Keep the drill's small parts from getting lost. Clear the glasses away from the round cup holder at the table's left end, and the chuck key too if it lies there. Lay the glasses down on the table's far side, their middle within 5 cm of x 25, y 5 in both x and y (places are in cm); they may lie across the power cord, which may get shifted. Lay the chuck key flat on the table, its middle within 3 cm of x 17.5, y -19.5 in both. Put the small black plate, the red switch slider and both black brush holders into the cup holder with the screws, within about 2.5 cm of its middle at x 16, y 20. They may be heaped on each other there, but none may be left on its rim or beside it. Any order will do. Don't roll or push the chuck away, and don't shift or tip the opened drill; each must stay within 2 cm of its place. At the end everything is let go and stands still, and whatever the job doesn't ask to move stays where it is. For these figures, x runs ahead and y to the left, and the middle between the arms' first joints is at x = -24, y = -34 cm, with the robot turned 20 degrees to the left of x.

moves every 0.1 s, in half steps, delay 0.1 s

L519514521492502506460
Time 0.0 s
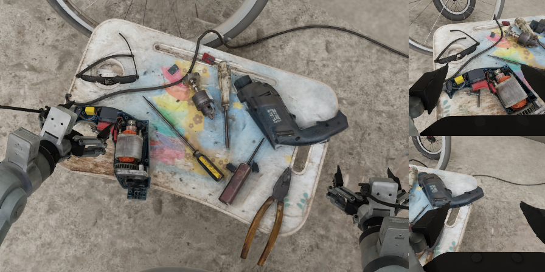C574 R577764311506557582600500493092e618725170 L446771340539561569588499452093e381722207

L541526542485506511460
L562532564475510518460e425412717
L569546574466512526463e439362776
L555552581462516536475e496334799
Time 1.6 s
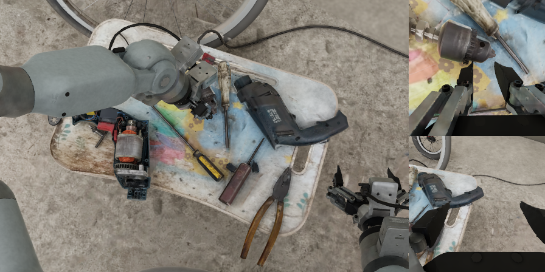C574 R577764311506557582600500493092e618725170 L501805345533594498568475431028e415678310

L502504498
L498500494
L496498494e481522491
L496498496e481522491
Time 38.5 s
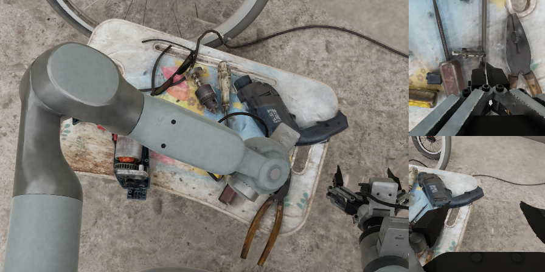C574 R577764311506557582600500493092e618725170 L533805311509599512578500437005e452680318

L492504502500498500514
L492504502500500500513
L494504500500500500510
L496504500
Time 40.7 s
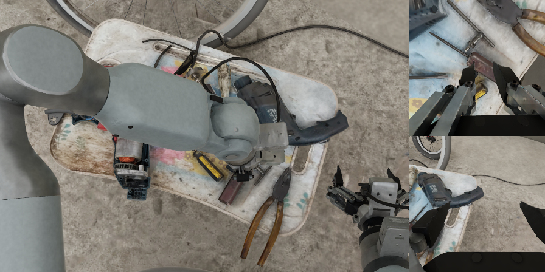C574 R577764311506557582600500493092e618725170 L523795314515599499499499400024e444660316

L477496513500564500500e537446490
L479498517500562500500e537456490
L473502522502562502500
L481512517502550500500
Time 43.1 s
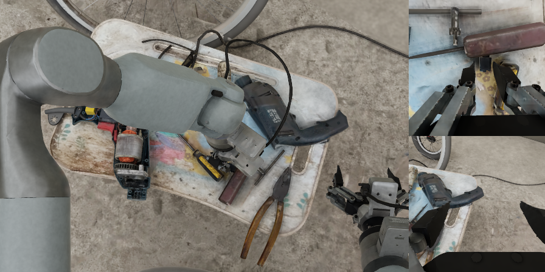C574 R577764311506557582600500493092e618725170 L516805319512599489435500424020e448662317

L498504500500500502485e488514501
L498504500500500500487e486514501
L498488500500500500487
L496470500500500500487
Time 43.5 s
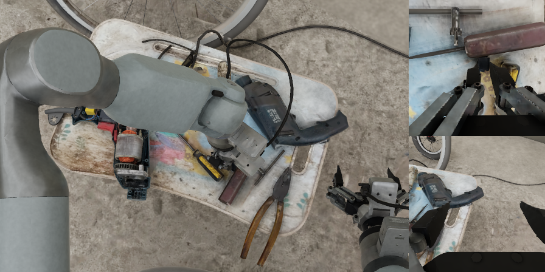C574 R577764311506557582600500493092e618725170 L516805319511599489435499424014e447663317

L498450500
L498440498
L502462498e474488496
L500490498e482508499
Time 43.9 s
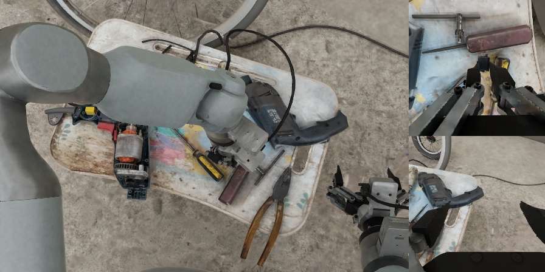C574 R577764311506557582600500493092e618725170 L516795319511599490435500424014e445657315

L498504496
hold
hold
hold
hold
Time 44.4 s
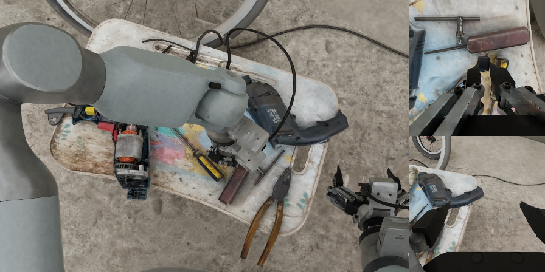C574 R577764311506557582600500493092e618725170 L516795319511599489435499424014e443658315

hold
hold
L473486522500496500490
L448472541500490500490
L422470569502484500490
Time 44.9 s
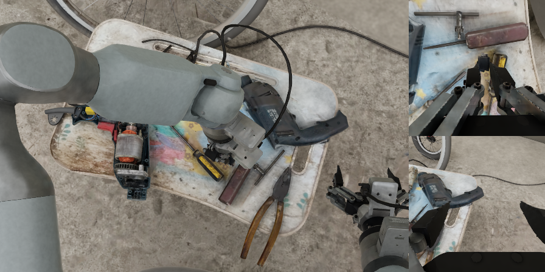C574 R577764311506557582600500493092e618725170 L513793321512599489437499423014e439657315

L409476578502480500490
L397488586502476502490e417506479
L399494586500476502490e421520481
L403498584500472500490
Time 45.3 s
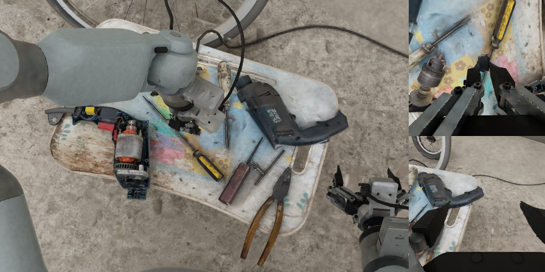C574 R577764311506557582600500493092e618725170 L491789339512599492451499413014e423656310

L405498588502472500490
L399500586502472500490
L397500588500472500490e453528483
L395502587500472500490e459534486
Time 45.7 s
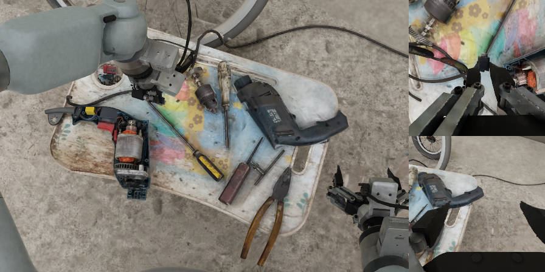C574 R577764311506557582600500493092e618725170 L474789354514599494466499406014e414659307

L399500590502472500490
L403512588502476500490
L403526586502478500490
L426560561500482502490
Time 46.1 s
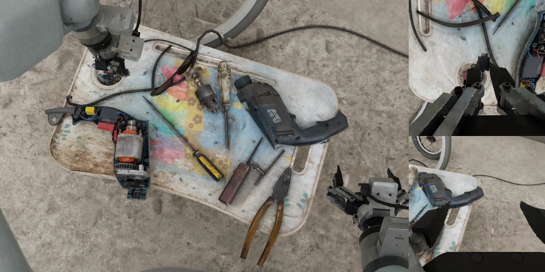C574 R577764311506557582600500493092e618725170 L454791370515599497483499401014e409666306

L455584543502488502490e517578513
L485572519e513566509
L493546510
L503518510502500498514
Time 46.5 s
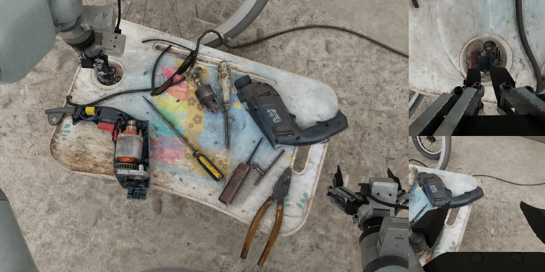C574 R577764311506557582600500493092e618725170 L445805377514599498490499400014e411678308

L502506504500500498511
L502500504500500500508
L504498502
L504500500
